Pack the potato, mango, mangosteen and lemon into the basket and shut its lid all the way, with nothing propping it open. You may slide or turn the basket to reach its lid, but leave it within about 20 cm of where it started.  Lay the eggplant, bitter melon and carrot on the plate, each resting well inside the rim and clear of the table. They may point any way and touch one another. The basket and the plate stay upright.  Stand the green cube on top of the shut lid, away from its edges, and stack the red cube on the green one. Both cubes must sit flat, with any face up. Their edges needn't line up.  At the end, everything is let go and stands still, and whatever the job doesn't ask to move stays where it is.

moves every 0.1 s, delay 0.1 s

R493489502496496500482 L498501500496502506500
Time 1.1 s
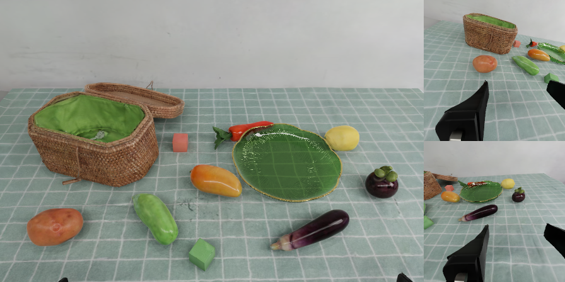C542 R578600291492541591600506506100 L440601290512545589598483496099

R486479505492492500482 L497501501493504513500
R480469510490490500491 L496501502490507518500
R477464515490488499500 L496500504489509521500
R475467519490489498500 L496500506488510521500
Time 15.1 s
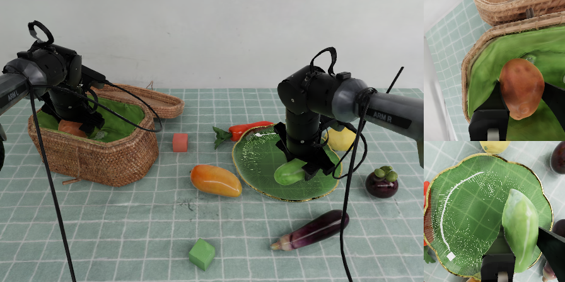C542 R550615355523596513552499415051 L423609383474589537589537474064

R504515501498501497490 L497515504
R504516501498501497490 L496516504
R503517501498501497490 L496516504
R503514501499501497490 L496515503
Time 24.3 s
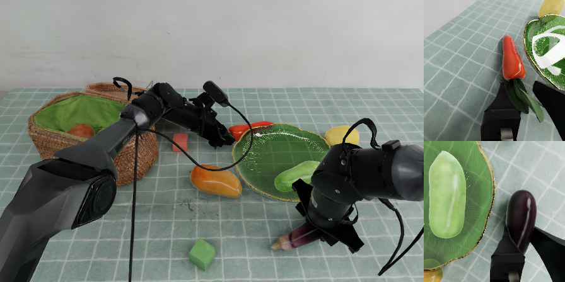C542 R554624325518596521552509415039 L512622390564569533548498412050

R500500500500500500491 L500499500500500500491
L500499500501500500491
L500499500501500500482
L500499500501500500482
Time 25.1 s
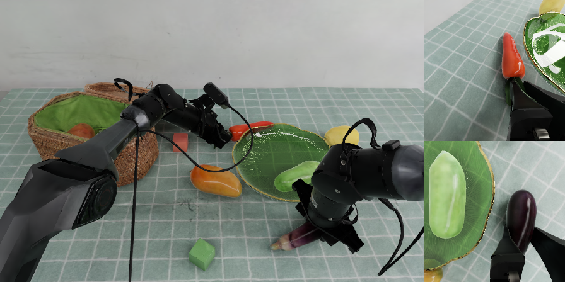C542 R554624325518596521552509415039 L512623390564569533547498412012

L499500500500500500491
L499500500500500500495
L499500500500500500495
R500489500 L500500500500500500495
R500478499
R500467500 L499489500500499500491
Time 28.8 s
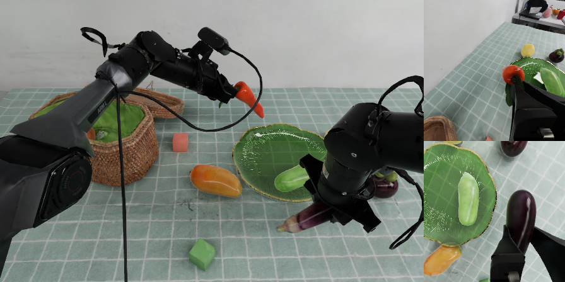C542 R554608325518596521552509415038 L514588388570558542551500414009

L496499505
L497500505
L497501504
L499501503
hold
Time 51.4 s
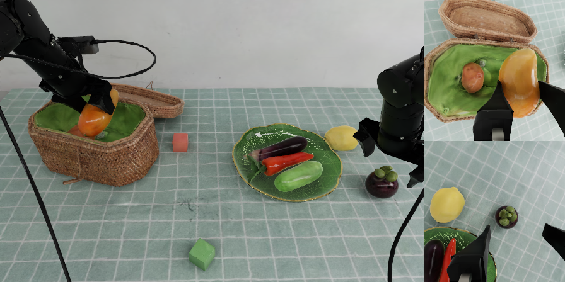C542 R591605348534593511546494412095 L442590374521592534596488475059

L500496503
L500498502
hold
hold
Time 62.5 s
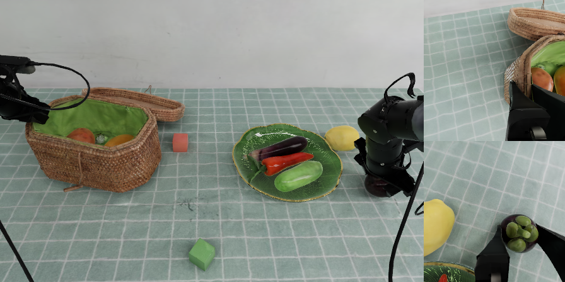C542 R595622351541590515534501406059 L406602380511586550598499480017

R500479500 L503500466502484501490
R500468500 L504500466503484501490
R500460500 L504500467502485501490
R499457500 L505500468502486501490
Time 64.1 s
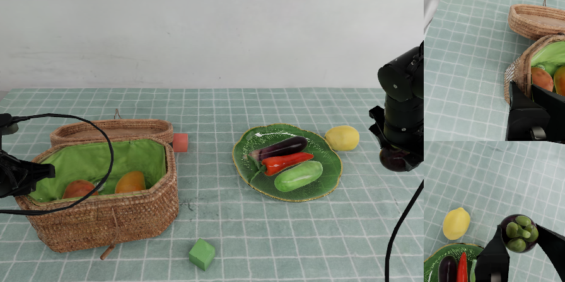C542 R596601351542590515533501406059 L420602331487586549597501524017

L502499498504501501490
L502499501503501501490
L501499502503501502490
L502499501503501502490
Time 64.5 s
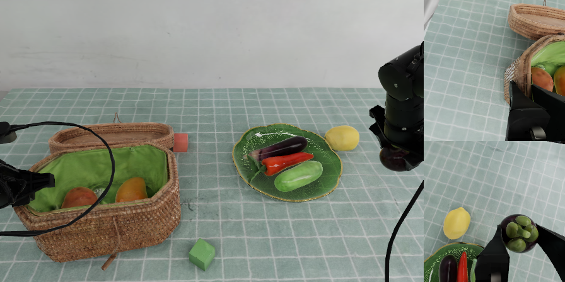C542 R596601351541590515533501406059 L421602327487586549597501525017

L502500500503501502490
L502501500503501502490
L501501500503501501490
L500500503503502502490
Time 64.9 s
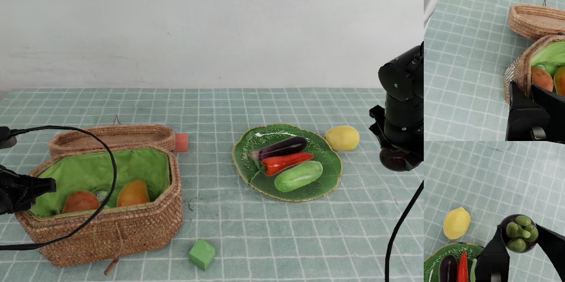C542 R596601351541590515533501406059 L422602325486586549597501525017

L499500505503502502490
L499499507503502502525
L499499507503502502525
L499501507502503502517
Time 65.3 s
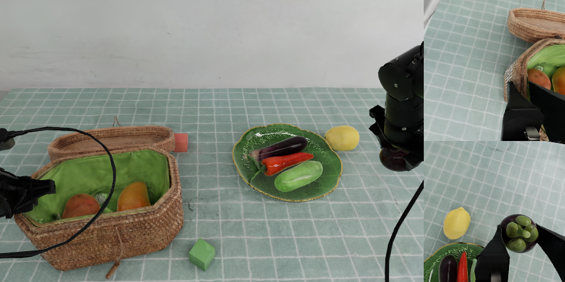C542 R596601351541590515533501406059 L423602324486585550596500526024

L499506503499503503500
L499508501497503502500
L499508499497502502500
L499507499497502502500
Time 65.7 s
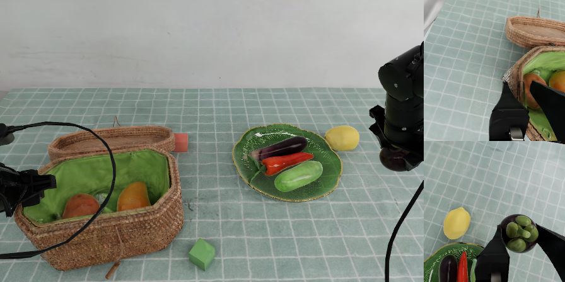C542 R596601351541590515533501406059 L423600326486583554597499526040

L499504499
L499502499
hold
hold
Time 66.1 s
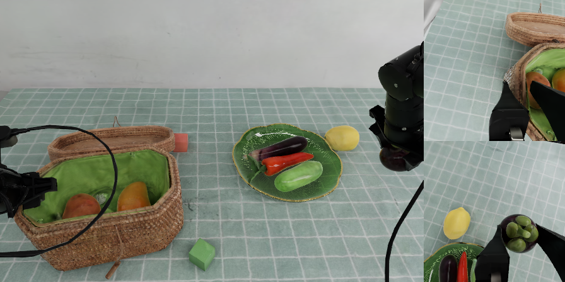C542 R596601351541590515533501406059 L423602326486584553597501524040

hold
R487498499501495500490 L500501499500500500491
R474495498502490501490 L500501499500500500491
R462494498503485501490 L500501499500500500482
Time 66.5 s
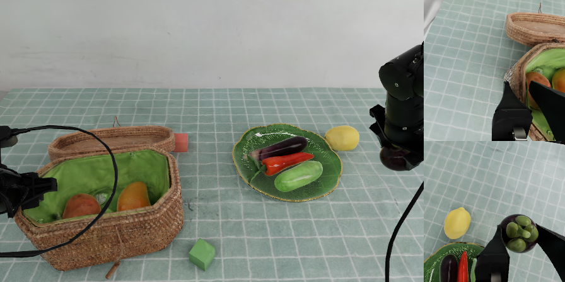C542 R595600351541590516534501406059 L423602326486584553597501524035

R455495497503482501490 L500501499500500500482
R452497497503481501490 L500498504500498500483
R453497497503481501490 L501496509500496499487
R453496497503481501490 L501498511500494499492
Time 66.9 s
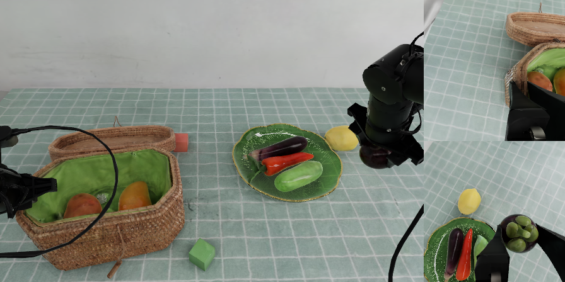C542 R583597350537589525548505412059 L423601326486584553597502523018

R454495497503481500490 L501501512500493499492
R454495496503481500490 L500501509500495499492
R454496496504481500490 L499500505500496499490
R454496496504481500490 L499500502
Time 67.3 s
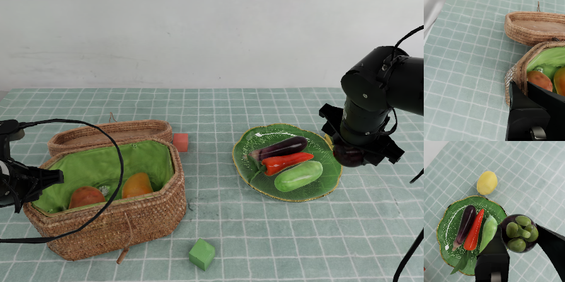C542 R567594349529589536566509425059 L423601330483584552596502527017

R454495496504481500490
R455494497504480500490 L499500501500498499525
R455494497504480500490 L499500501500498499525
R455494497504480500490 L499500500500498499517
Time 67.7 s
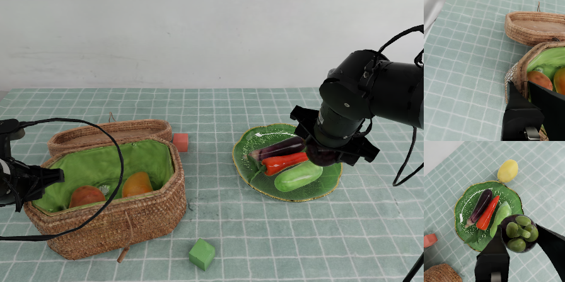C542 R553592347520587544579512440059 L423602330483584552596502528031

R454494496504481500490
R452492497504481501490 L498487501
R451490498505482501490 L498474503
R451491498504482502490 L497471510502502494540
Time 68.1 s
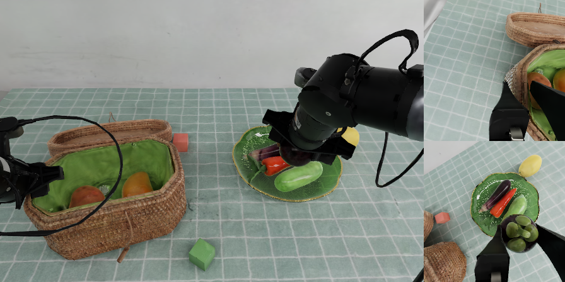C542 R541591346512586549588514455059 L423601330483584551595501530040

R450493497504483502490 L495473516505503487540
R450495497503484502490 L494483523507504481538
R449496496503484503490 L494492529508505478519
R450496496502484503490 L494499533508506477508
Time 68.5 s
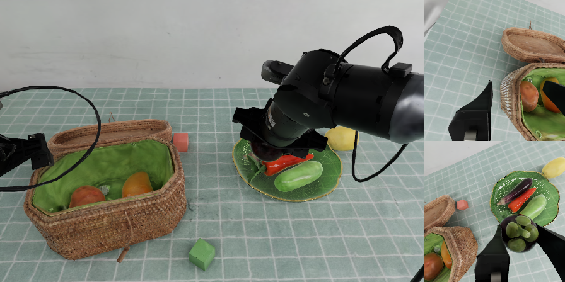C542 R527586345501584554594517471059 L421593335492583555595490529086

R450496496502484503490 L494501535508506476500
R449495496503485503490 L494501535509506476500
R449495496503485503490 L494501535510506476500
R449495495503484503490 L495506531510506476500
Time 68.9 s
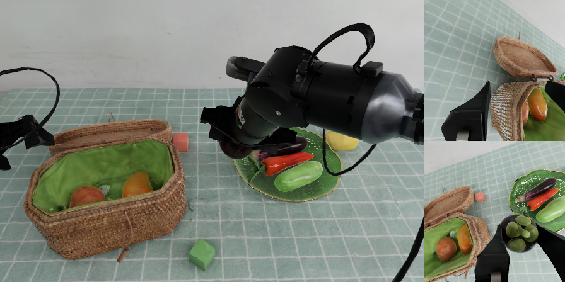C542 R511584344489582556597521488059 L417594348520577561589460522093

R449495495503484503490 L496511527511506476500
R449495495503484502490 L498516521511507476500
R449495494503484503490 L499518517511507476500
R450495494503484503490 L500518513511506478500
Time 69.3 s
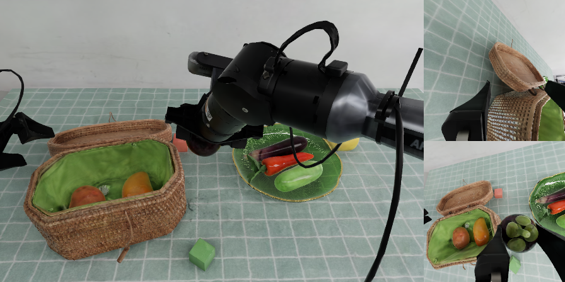C542 R496581343478580556597524504059 L415601356542563565576436514093

R450496494503484503490 L500517511510505480500
R449497494503484503490 L501508507508503487500
R448499493503484503490 L501499504506502493500
R449502493503484503490 L501493502504501498500
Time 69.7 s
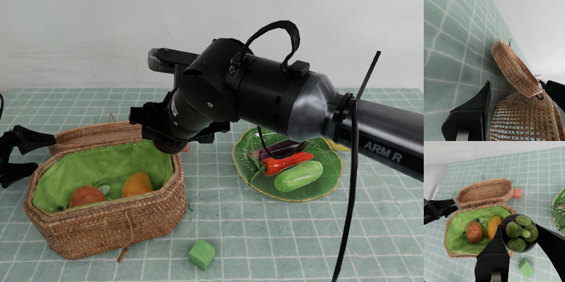C542 R482579342467578553594526520059 L414608359555549567562422507093

R451504492503485503490 L501492502504501499500
R464505494502490502490 L501494501503501499500
R467505494502491502490 L501494501
R470505495501492503490 L501495501
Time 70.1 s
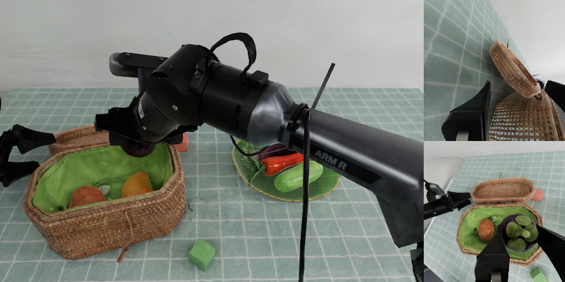C542 R470580341459576550590528532059 L414608360556548567561421505093

R471506495501492502490 L500497501
R475507494501494502490
R478507494501495501490
R481507495501495501490
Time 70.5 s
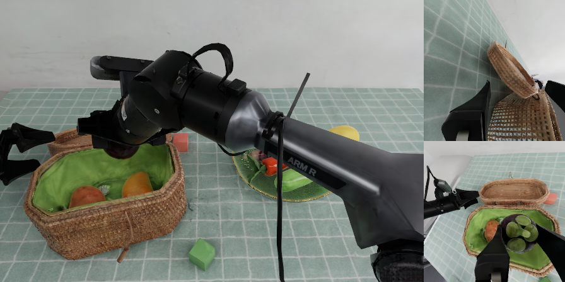C542 R462581341454574548587529539059 L415606360557546568561421503093

R483506495501495501490
R485506495500496501490
R485505495500496501490
R485505495500496501490
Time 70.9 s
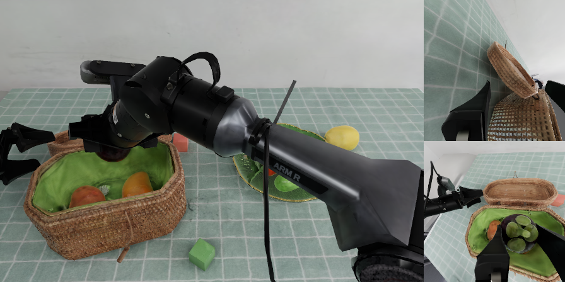C542 R459583341451574547586530542059 L415606360557546568561421503093

R486506494500496501490
R488505495500497501490
R491504495
R493503496
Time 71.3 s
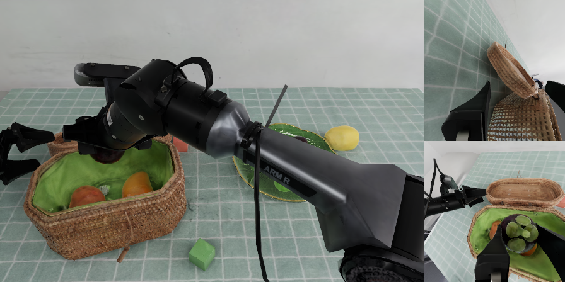C542 R456583340450574546585530544059 L415606360557546568561421503093

R494503495
R494502496
R494502496
R494502496
R495501498
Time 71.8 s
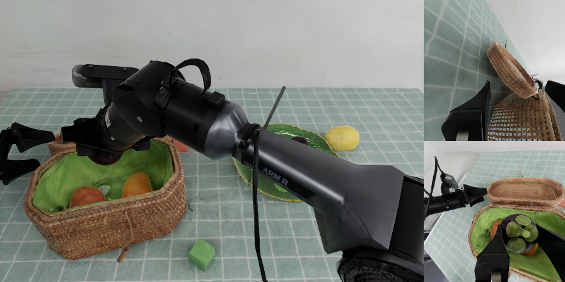C542 R456584340450574545584531544059 L415606360557546568561421503093

R497500499
hold
hold
hold
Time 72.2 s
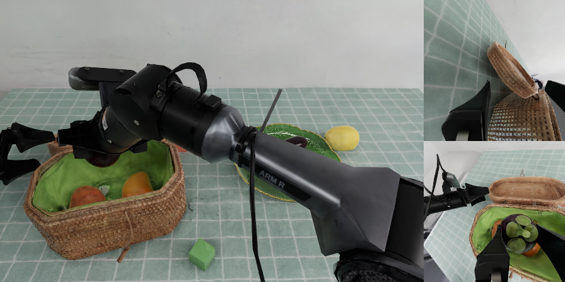C542 R455584339449573545584531545059 L415606360557546568561421503093

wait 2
R499510502
R497521505
R495530507
R494537509
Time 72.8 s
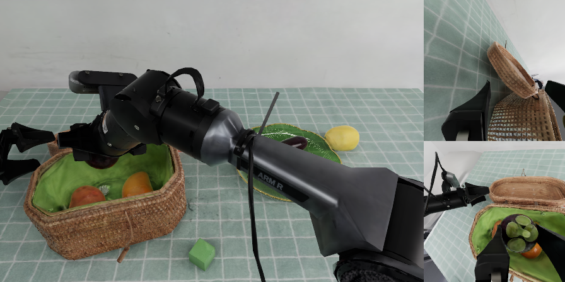C542 R454587339448573545583531546059 L415606360557546568561421503093

R494540509
R495538509
R497527508
R498522508
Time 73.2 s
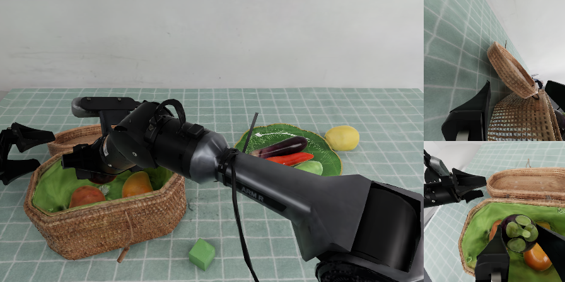C542 R451598340448573544583531546059 L415606360557546568561421503093

R499519508
R499517509
R500516508
R501511508
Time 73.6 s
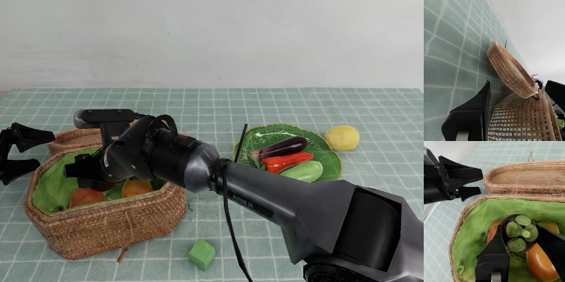C542 R449604341448573544583531546059 L415606360557546568561421503093

R501507508
R501507508
R501507509
R501507509
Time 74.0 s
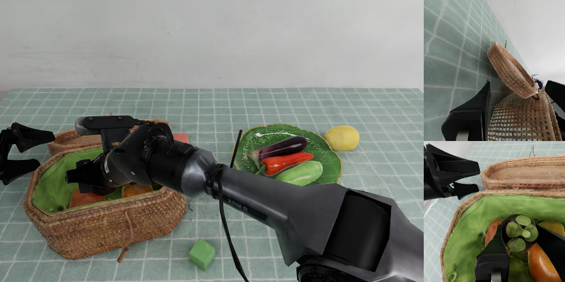C542 R449607341448574543583531546059 L415606360557546568561421503093

R502508508
R502507507
R503506506
R504506505
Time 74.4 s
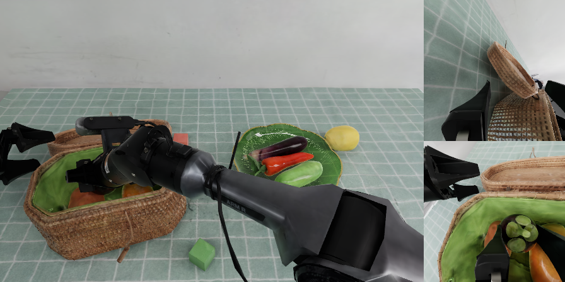C542 R448608342447573544583532546059 L415606360557546568561421503093

R504504505
R503502505500502499518
R504503505500502499518
R503502504500502499512
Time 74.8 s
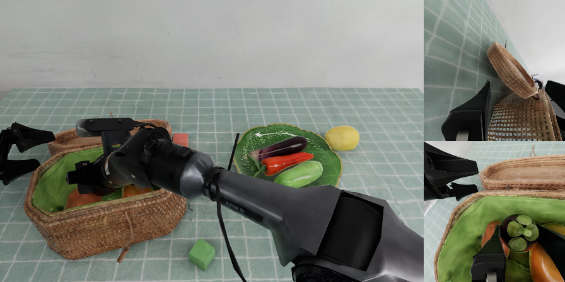C542 R448609343448573544583531546070 L415606360557546568561421503093

R503501503
R503501502
R502500501
hold
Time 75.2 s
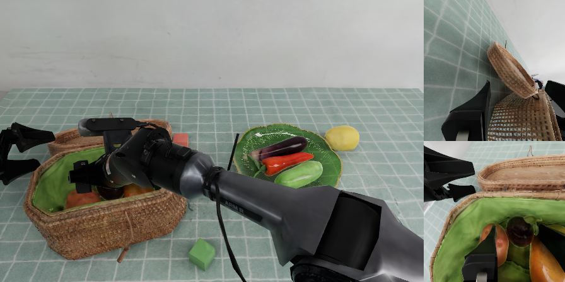C542 R449610344449573545584531545076 L415606360557546568561421503093

hold
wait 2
R503488497
R506475494
R509463492
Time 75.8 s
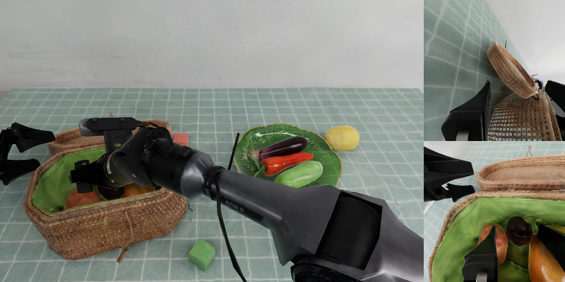C542 R450609344450574545584531544076 L415606360557546568561421503093

R509456491
R508456490
R507457489
R505455490500500503500
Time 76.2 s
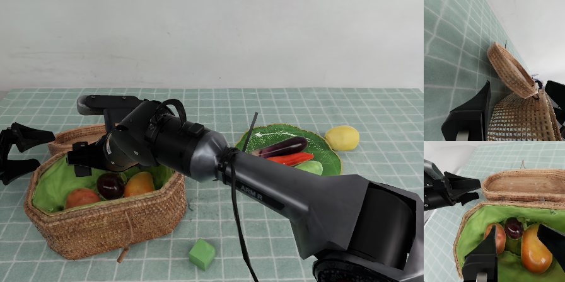C542 R453596342450574546585530543076 L415606360557546568561421503093

R503452491501501505500
R512460497501504506519
R521469501499507506519
R531483506497513503510
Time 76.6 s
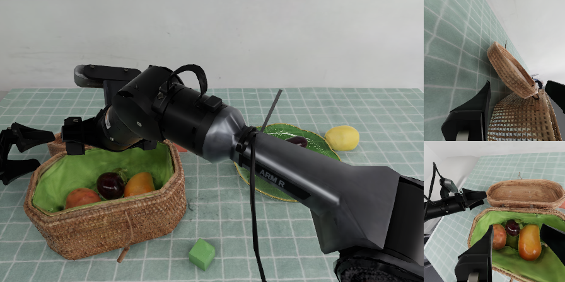C542 R455584342449572548585532542085 L415606360557546568561421503093

R536494512496517501500
R540503515496518500500
R542507515496518499500
R542509514496516499500
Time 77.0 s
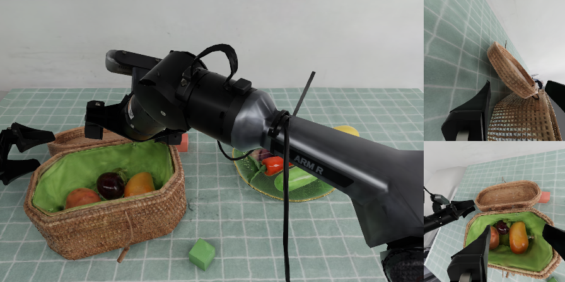C542 R467581345458573553591535524095 L415606360557546568561421503093

R541508514496515500500
R541507514497515500500
R540506514497515500500
R540506514497515500500
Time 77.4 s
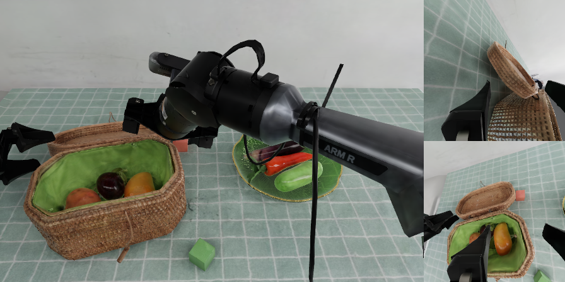C542 R481584349469577557594534505095 L415606360557546568561421503093

R540507513497515500500
R541508512496515500500
R542509512496515499500
R543510512496515499500
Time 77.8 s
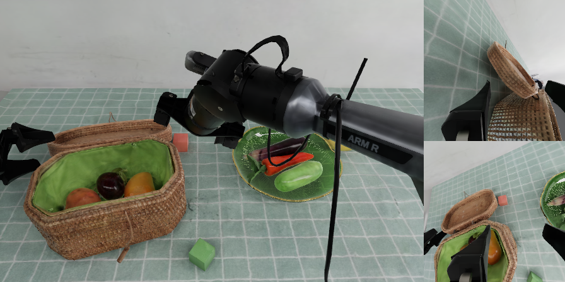C542 R494586354479578558593534488095 L415606360557546568561421503093

R543510512496515498500
R543510512495515498500
R543509511495515498500
R544509511496515499500
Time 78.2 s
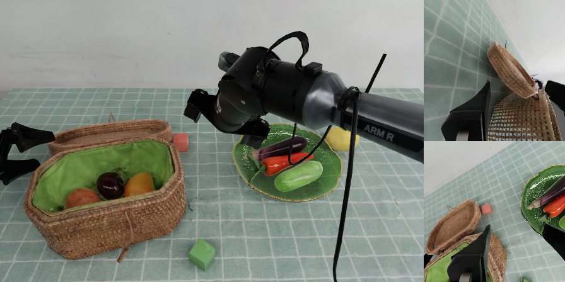C542 R508589359490581557590532470095 L415606360557546568561421503093

R544510511496516499500
R544510511496516500500
R543510511496516500500
R543511510497516501500
